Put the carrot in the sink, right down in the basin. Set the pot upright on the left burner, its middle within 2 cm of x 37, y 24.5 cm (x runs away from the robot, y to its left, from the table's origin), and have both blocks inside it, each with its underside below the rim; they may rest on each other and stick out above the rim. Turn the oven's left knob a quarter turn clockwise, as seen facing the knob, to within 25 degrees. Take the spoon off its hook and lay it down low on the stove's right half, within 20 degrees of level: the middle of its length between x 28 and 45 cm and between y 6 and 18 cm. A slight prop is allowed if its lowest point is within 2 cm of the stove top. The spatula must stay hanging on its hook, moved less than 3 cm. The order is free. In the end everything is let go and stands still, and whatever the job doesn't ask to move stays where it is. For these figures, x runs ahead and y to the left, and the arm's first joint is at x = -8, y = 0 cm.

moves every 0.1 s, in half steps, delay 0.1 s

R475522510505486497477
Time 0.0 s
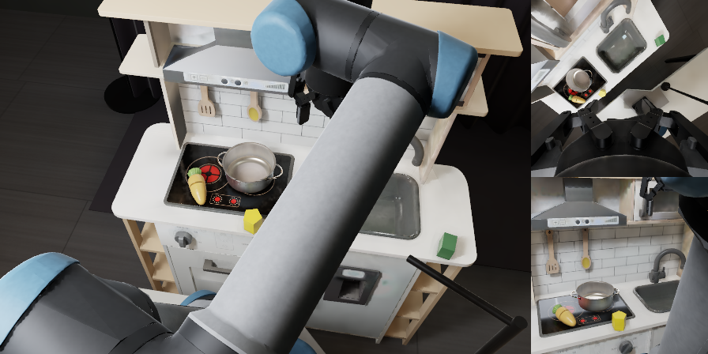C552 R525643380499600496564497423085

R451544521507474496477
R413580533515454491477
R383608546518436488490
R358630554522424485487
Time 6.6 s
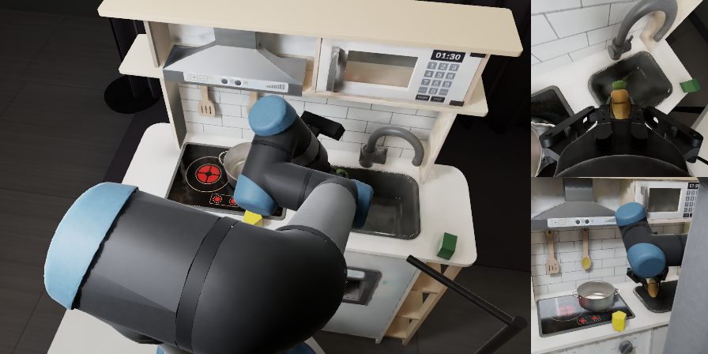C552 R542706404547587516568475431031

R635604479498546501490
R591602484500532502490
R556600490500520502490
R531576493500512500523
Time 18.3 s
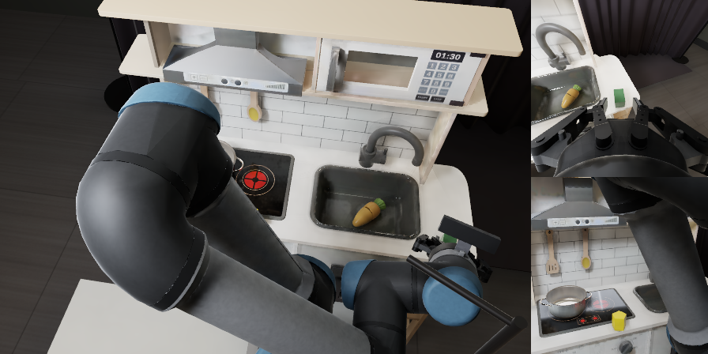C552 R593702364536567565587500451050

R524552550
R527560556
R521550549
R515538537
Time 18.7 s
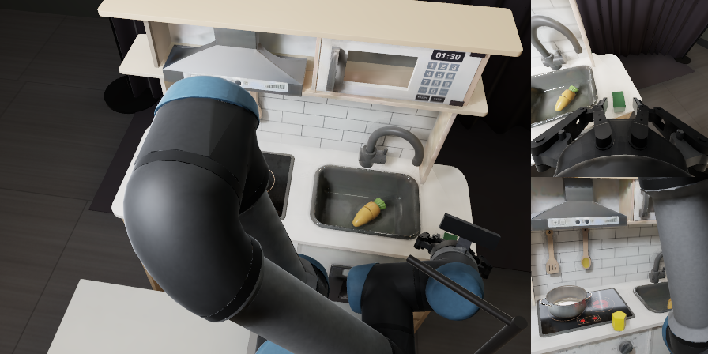C552 R596707369535567565588500452050

R509524523500498500460
R505512514500498500460
R502504507500498500460
R501498504
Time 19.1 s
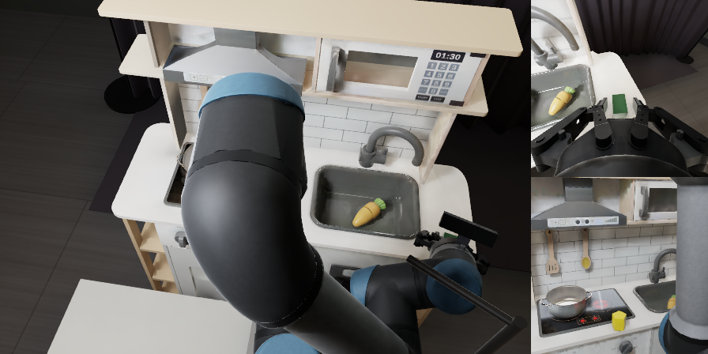C552 R598711372535567566588500453045

R500498502500500500460
R500498502500500500475
R498498501500500500475
R500498502500500500475
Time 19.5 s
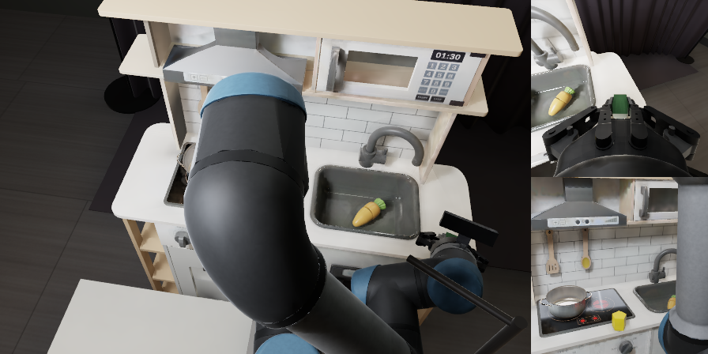C552 R598711373535567566588501453025

R488480491
R478464480
R455460491498498500490
R434464506498496500490
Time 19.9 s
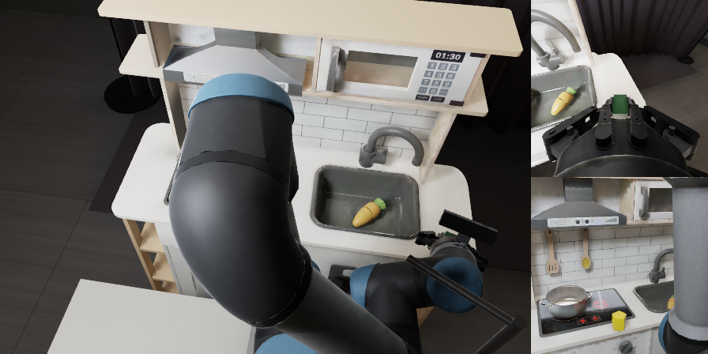C552 R597708372535567566588500453025

R395470537496492501490
R364476562496490501490
R334478583493488502490
R315478595493486502490
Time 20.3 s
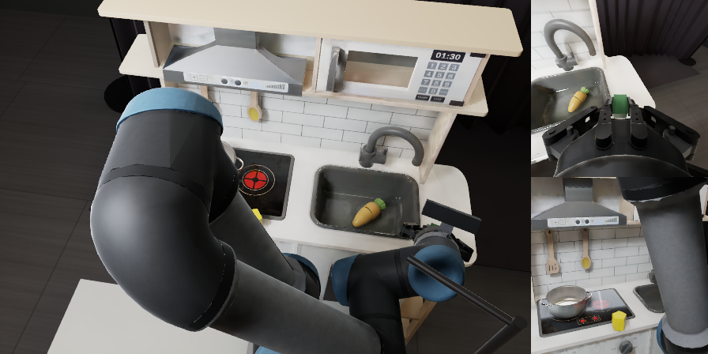C552 R586704375533568566590499456025

R303476598493486502490
R297474601493484502490
R293468598495484503490
R292464595496484501490
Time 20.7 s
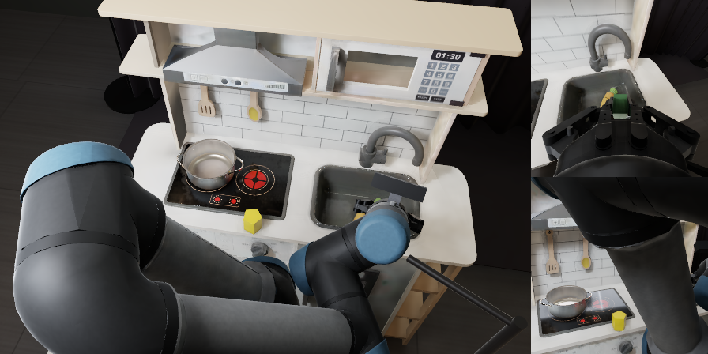C552 R564701388528570565592499461025

R303460586498486501490
R311456577500486500490
R307458574500486500490
R302460573500486500490
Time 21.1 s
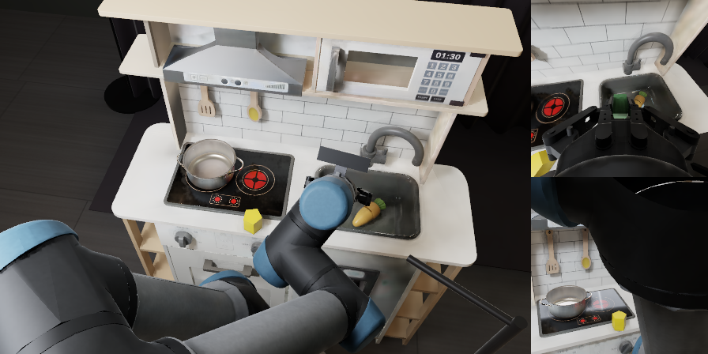C552 R539697398523572566594499467025

R293468573500486500490
R287474573500484502490
R283484572500484502490
R279490571500484502490
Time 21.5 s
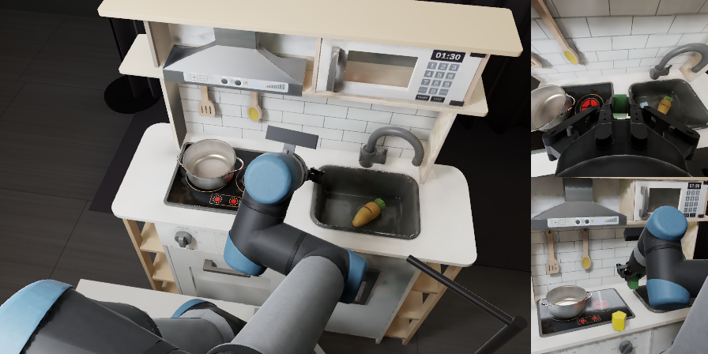C552 R515693407519572566596499473025

R277498571500484502490
R276502568500484500490
R292506562500486500490
R310510557498486500490
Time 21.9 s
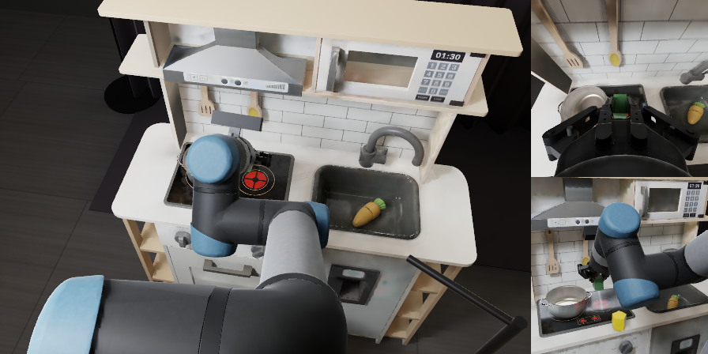C552 R489692416514573567598500480025

R362508539498490500490
R411506527500494500490
R451506514
R476504506
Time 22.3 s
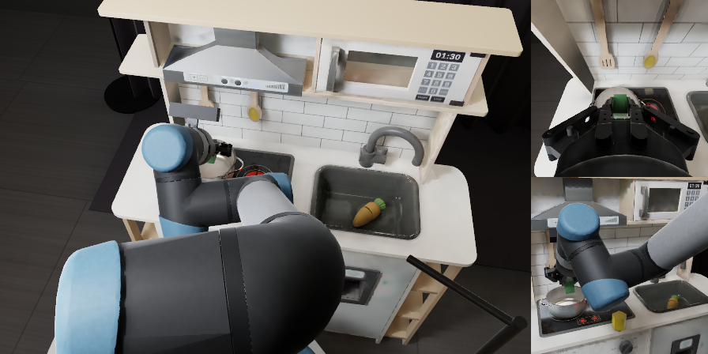C552 R470692422511573567599500484025

R489504503
R496502501
hold
hold
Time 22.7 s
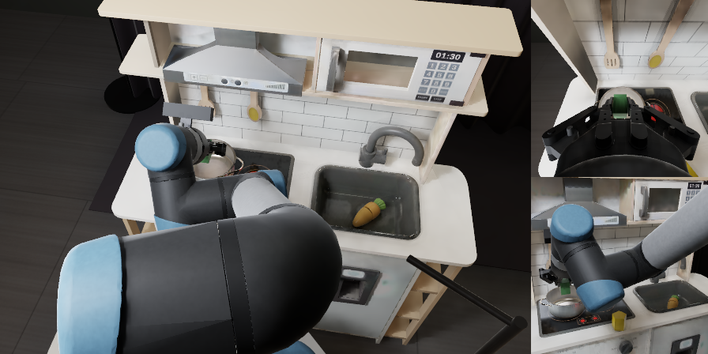C552 R468693422511573568599500484025

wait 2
R510512527
R520526553
R521550557
R518572550
R514584535
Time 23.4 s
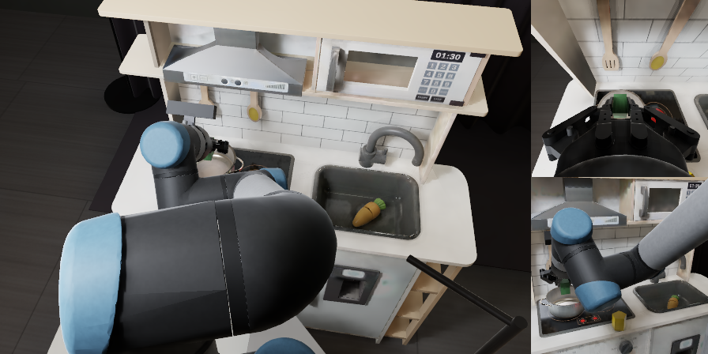C552 R470696426511573568599500484025

R509588521
R506570510498500500514
R503550503498500500513
R504530501498500500513
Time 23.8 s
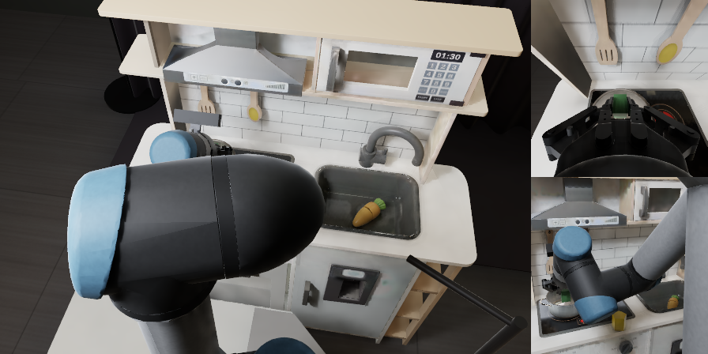C552 R471705430511573568599500484025

R502516499498500500513
R502510499498500500512
R502506499
R502504499
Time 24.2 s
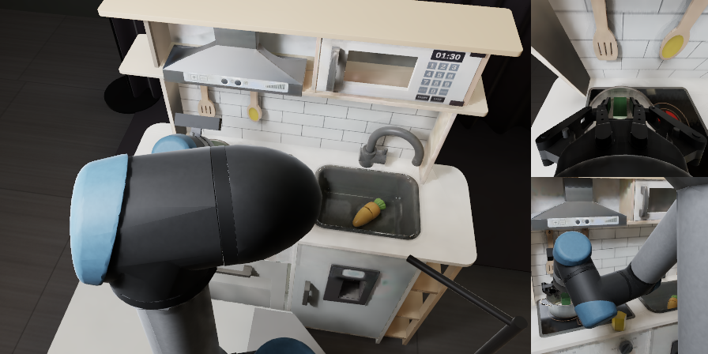C552 R471707430511573567599500484038

R502502499
hold
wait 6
R500464492
R500428484501502502500
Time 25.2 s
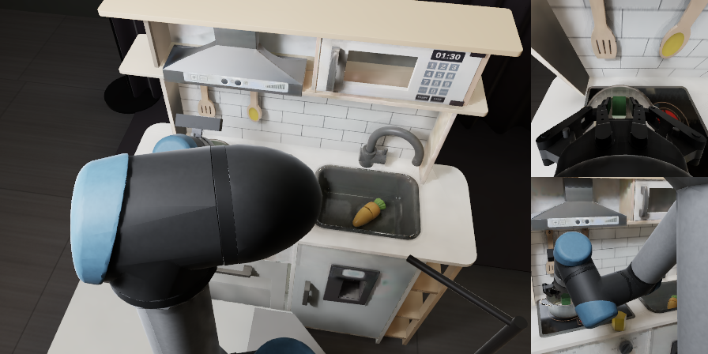C552 R471708430511574567599500484037

R506422469500508502525
R511424455497514503525
R524446432495526503525
R535468412493536504525
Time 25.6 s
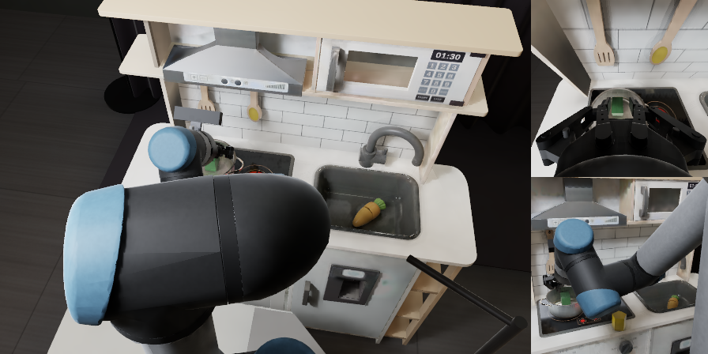C552 R472700426512574566598500482042

R553488373490552506515
R567500342488566507500
R581510314485576509500
R587514297483584508500
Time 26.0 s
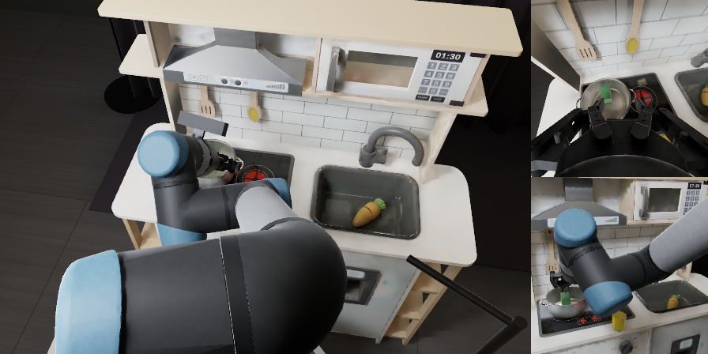C552 R478697413523577560593501463062

R582516310483578508500
R575516327486570507500
R552512377491550504500
R533508420493532502500
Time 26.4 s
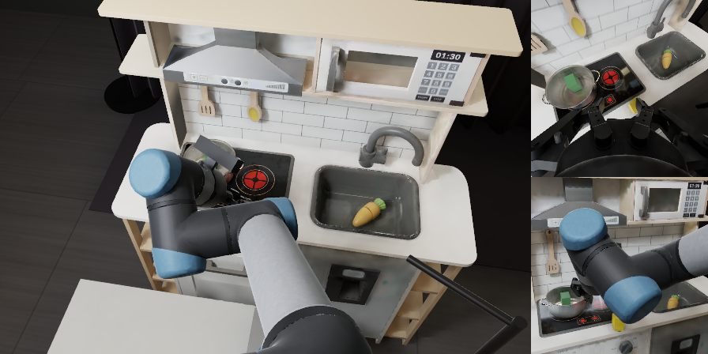C552 R488699390537582544576501435062

R517504457496518501500
R507502479498508501500
R502502490
R501502496
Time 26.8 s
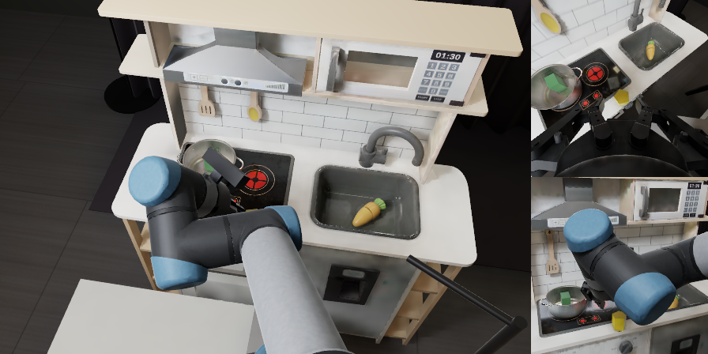C552 R491699383540583538569500427062

hold
hold
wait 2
R512522511
R525546523
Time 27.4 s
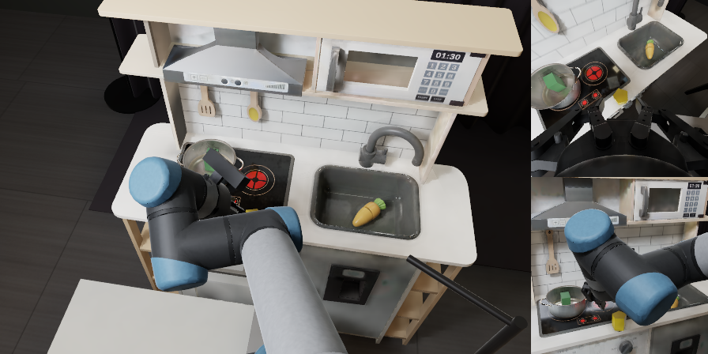C552 R491700382540583538568500427062

R532562529
R537570532
R530558526
R522542520
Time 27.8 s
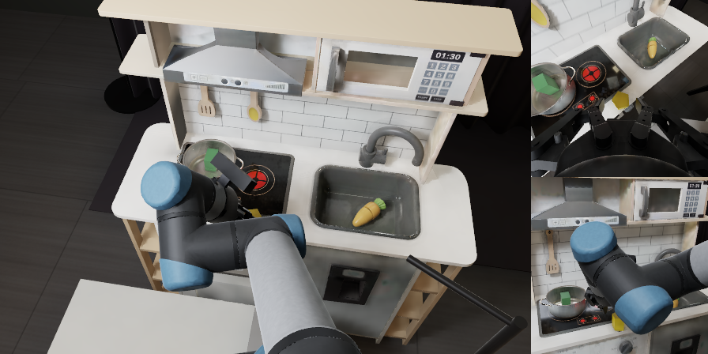C552 R494706385540583538568500427062

R514524512500500498460
R506512508500500498460
R503502505500500498460
R501496502
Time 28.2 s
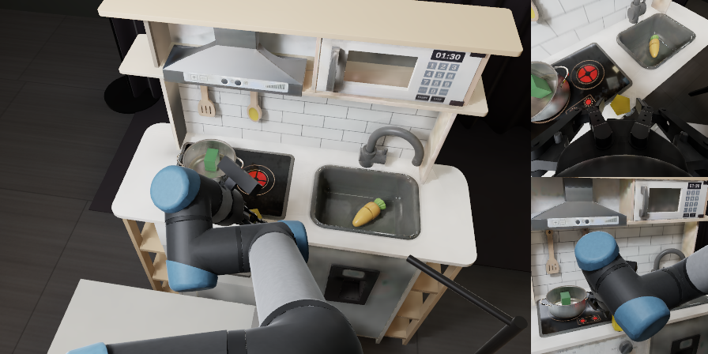C552 R496710387541583538568500427057

R501494502500500500460
R500494502500500500464
R500496502500500500464
R500496502502500500464
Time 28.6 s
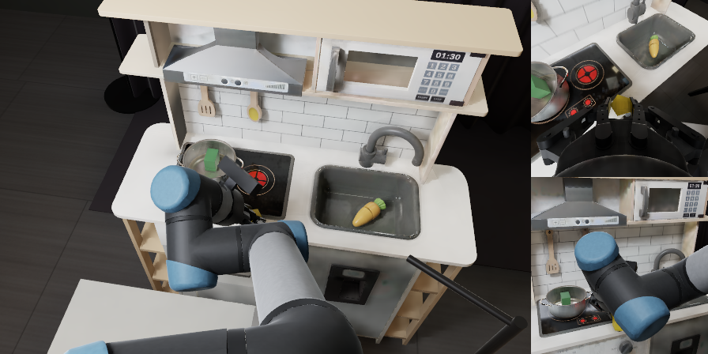C552 R497710387541583538568500427036

R499496504
R499496504
R500496502
hold
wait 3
